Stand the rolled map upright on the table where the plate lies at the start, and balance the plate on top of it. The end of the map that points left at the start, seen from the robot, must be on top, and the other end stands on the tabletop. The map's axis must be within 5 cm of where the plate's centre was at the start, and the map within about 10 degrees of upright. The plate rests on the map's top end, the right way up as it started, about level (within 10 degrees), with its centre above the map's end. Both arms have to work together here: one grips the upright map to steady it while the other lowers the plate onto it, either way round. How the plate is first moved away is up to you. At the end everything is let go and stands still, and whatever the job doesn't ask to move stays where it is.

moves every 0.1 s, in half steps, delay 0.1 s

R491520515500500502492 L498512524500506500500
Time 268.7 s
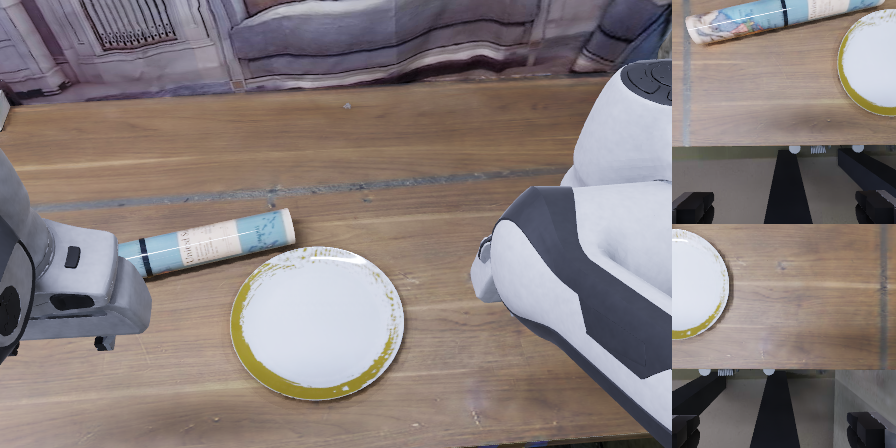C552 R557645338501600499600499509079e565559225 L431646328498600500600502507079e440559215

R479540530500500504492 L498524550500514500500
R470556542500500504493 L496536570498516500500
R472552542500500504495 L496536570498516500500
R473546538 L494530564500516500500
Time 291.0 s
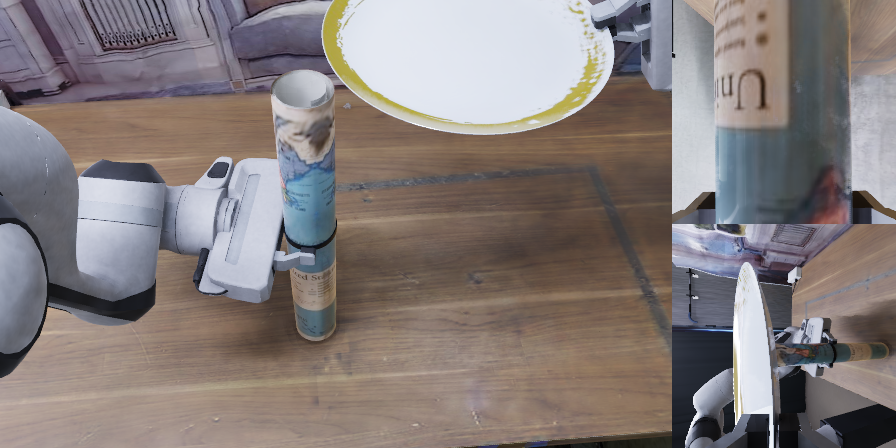C552 R557591380407537492537593504005e569555273 L494660374599500487513501599059e432574299

R422504493 L500510500
R430506494 L500510500
R452508496 L500506500
R452510496 L500506500
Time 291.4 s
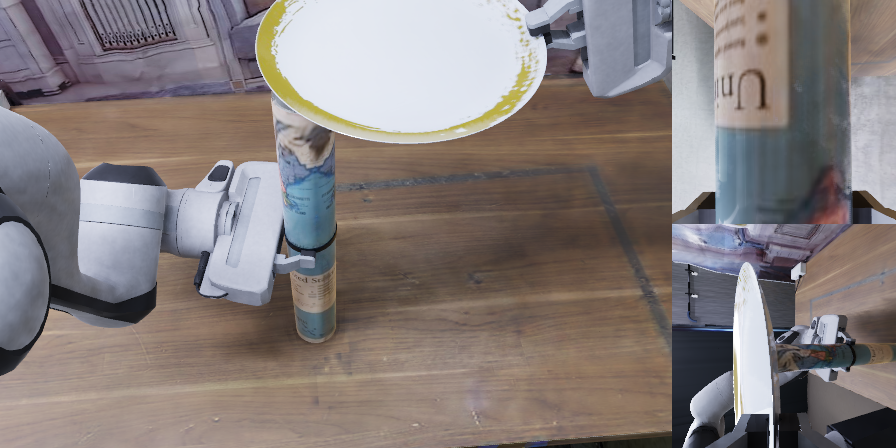C552 R542592378408537492537593504005e563554269 L494662374599500487513501599059e432574299

R448508495 L500506500
R444512495 L500508500
R450514496 L500506500
R466514497 L500506500
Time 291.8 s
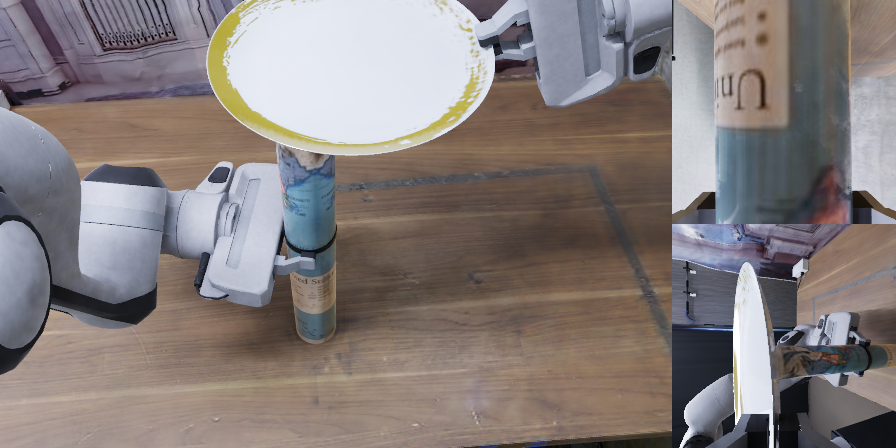C552 R531594377408537492537593504005e560554266 L494663374599500487513501599059e432575300

R472512498 L500506500
R476512498 L500506500
R480512498 L500506500
R486512499 L500506500
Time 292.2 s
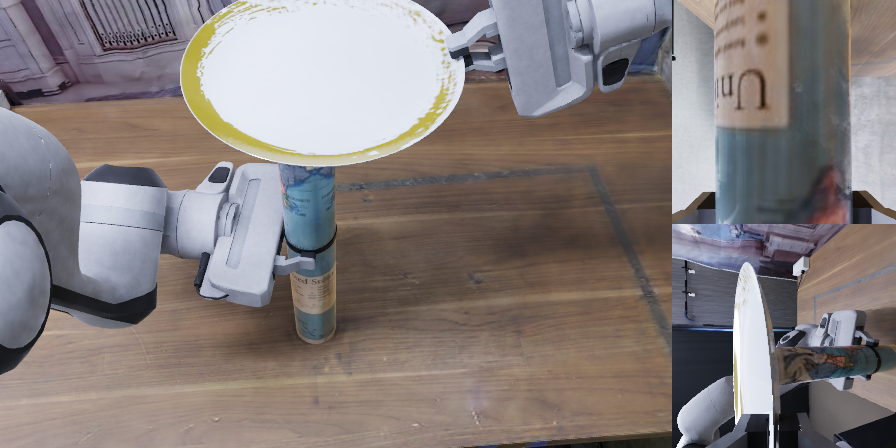C552 R525597377408537492537593504005e559554265 L494663374599500487513501599059e432575300

R486512499 L500506500
R488510499 L500506500
R490510499 L500506500
R492510499 L500506500
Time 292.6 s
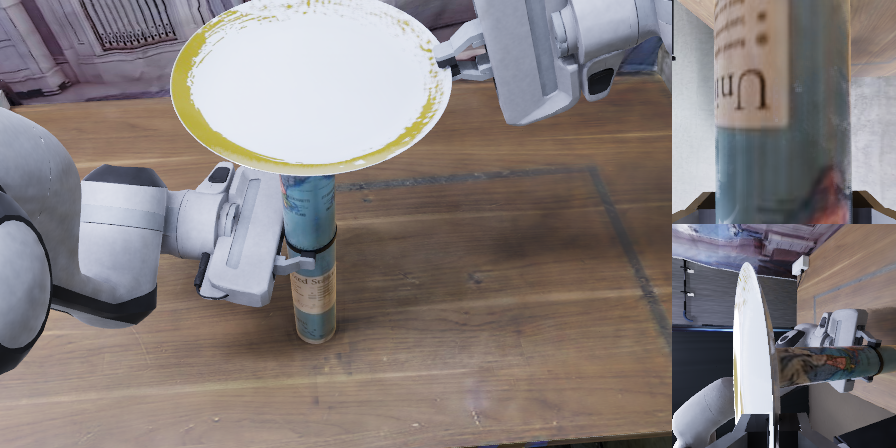C552 R523599377408537492537593504005e558554265 L494663374599500487513501599059e432575300

R494512499 L500506500
R494512499 L500506500
R496512502 L500506500
R496512502 L500506500
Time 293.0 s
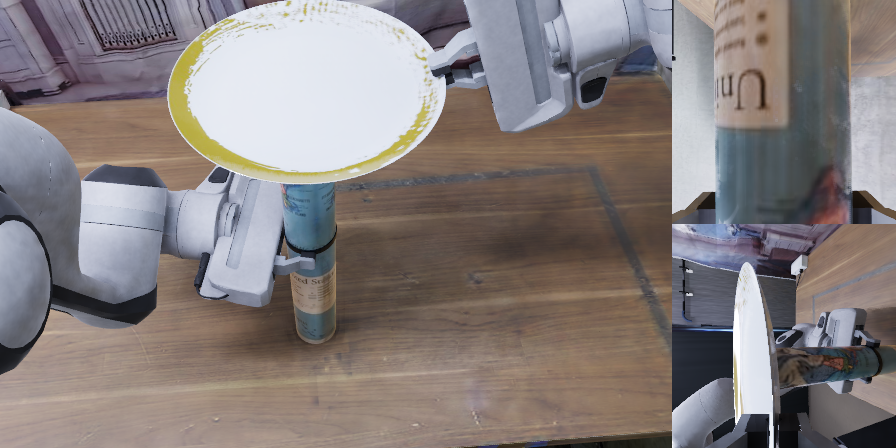C552 R522601376408537492537593504005e558554265 L494663374599499487513501599059e432575300

R496512502 L500506500
R498508502 L500506500
L500506500
L500506500
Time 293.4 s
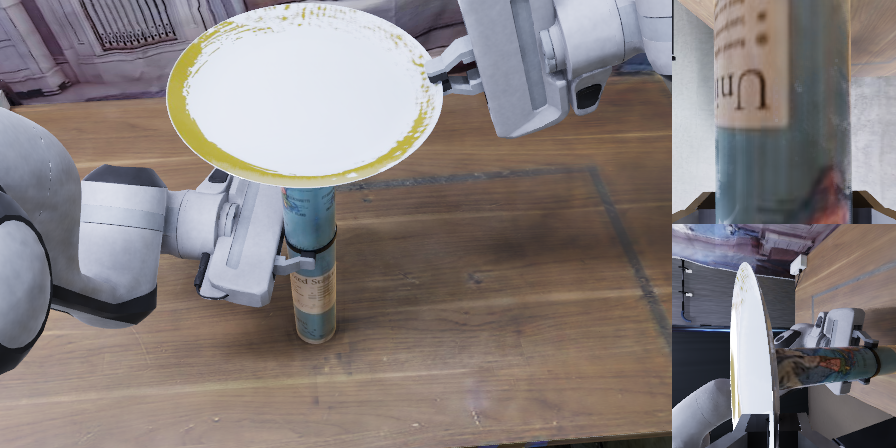C552 R521603377408537492537593504005e558554266 L494663374599499487513501599059e432575300

L500506500
L500506500
L500506500
L500506500
L500506500
L500506500
L500506500
L500506500
L500506500
L500506500
R500500500500500502519 L500506500
R500500498500500502519 L500504500
R504498498500500502529 L500504500
R508496499500498500512 L500504500
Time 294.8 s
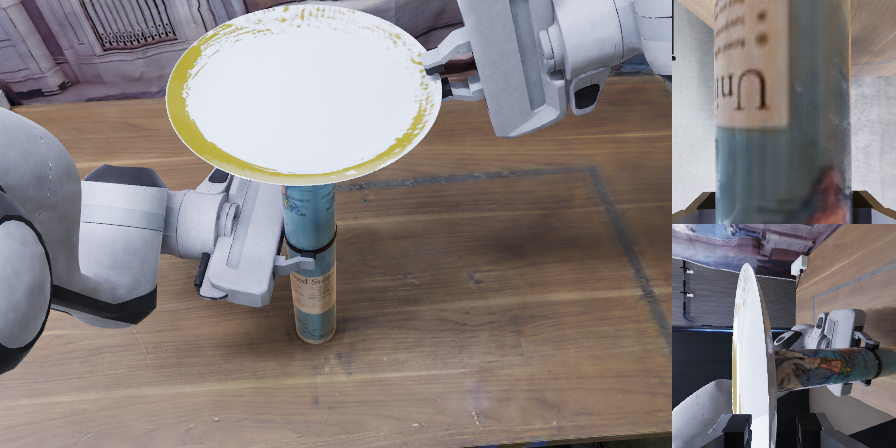C552 R521603377407537492536593504026e559554266 L494663374599499487513501599059e432575300

R522490500500500500508 L500504500
R536486501 L500504500
R544484502 L500504500502498502519
R544484502 L500504500502498502519
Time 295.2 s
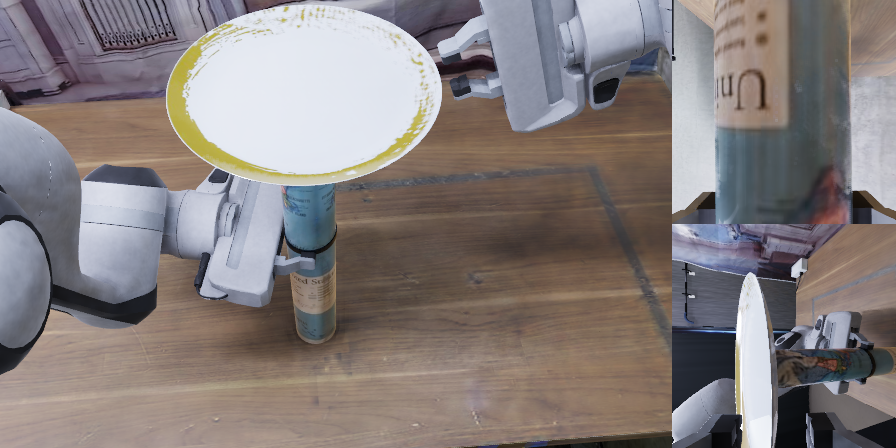C552 R527601377407536493536593504034e559554266 L494663374599499487513501599059e432575300

R534486501 L500504500502498502519
R526490498 L502496498
R518492498 L484492503
R514494499 L465494505
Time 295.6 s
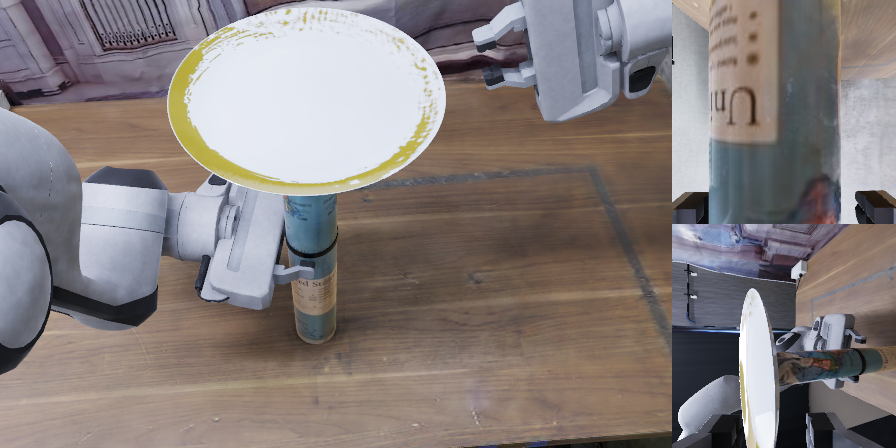C552 R533598378407536493536593504034e561554267 L494664374599501488512500599079e432575300

R510496499 L451496504
R508498499 L458498502
R504500498 L472500504
R504498498 L480500502
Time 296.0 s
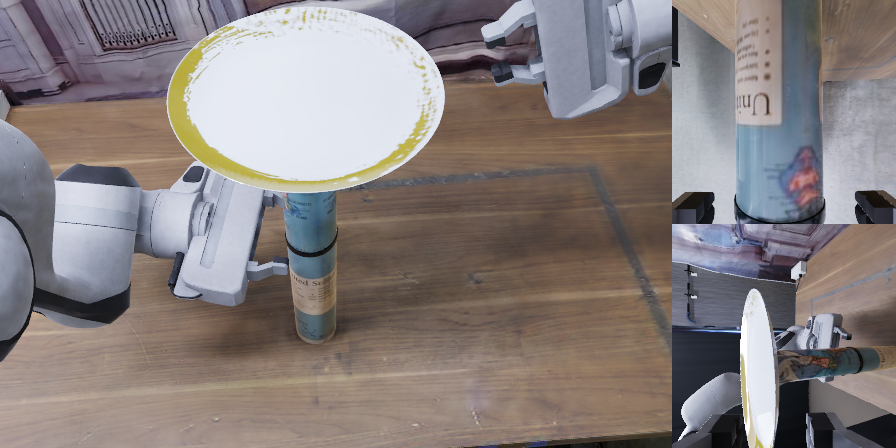C552 R535598378407536493536593504034e562554268 L486663375599501489511500599078e429575300

R504500498 L486498501
L486498501
L486498501
L484498501
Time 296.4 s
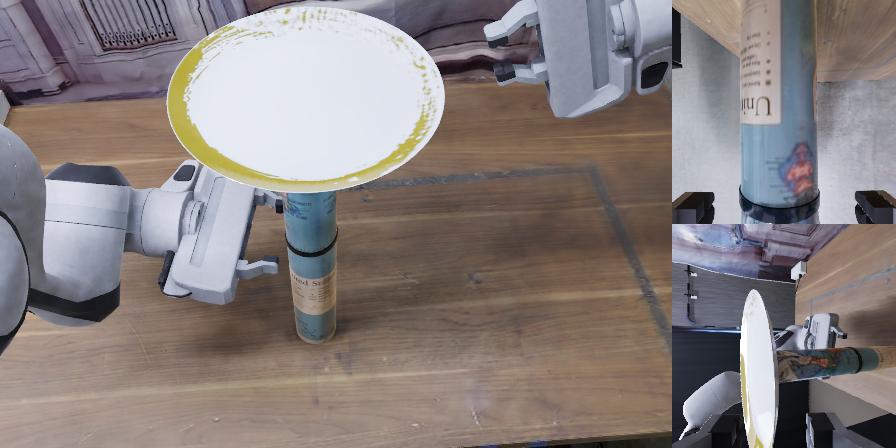C552 R536598378407536493536593504034e562554268 L483663375599501488512500599078e428575300

L484498501
L484500503
L490500501
L494498499
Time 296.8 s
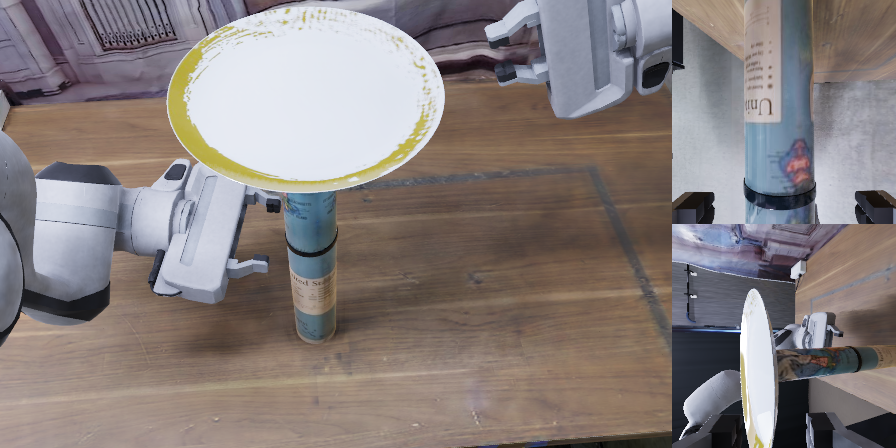C552 R536598378407537492536593504034e562554268 L480663376599501488512500599078e427576300

hold
hold
hold
hold
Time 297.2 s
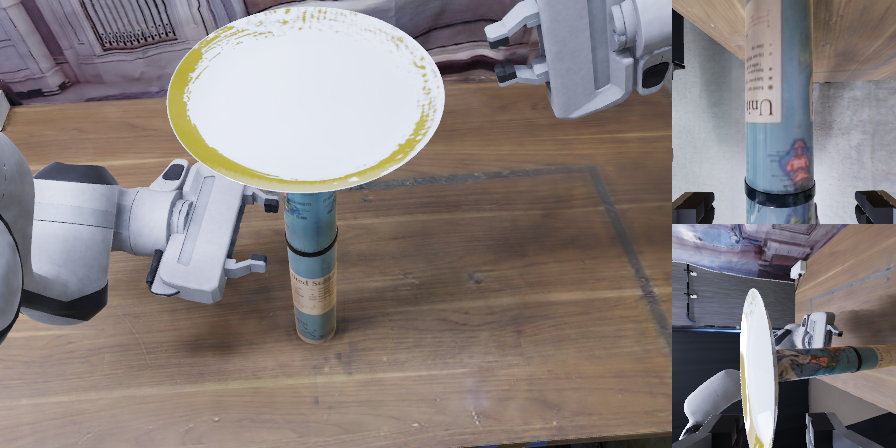C552 R536598378407537492536593504034e562554268 L480663376599500488512500599078e427576300

hold
hold
hold
hold
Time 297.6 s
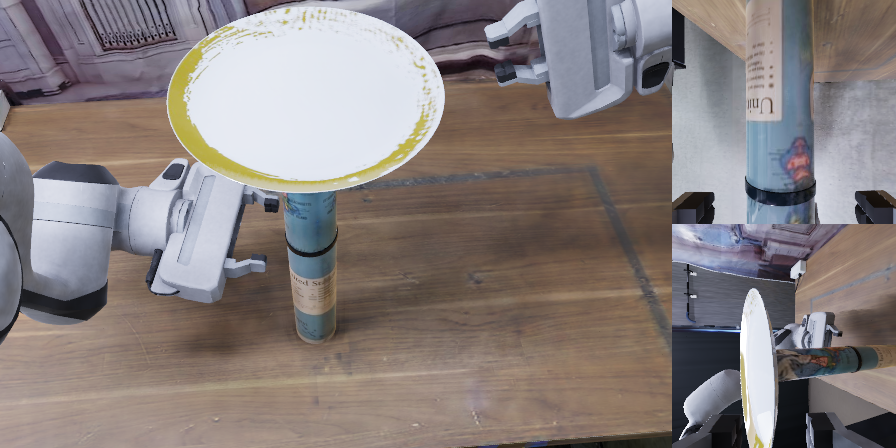C552 R536598378407537492536593504034e562554268 L480663375599500488512500599078e427576300

hold
hold
hold
hold
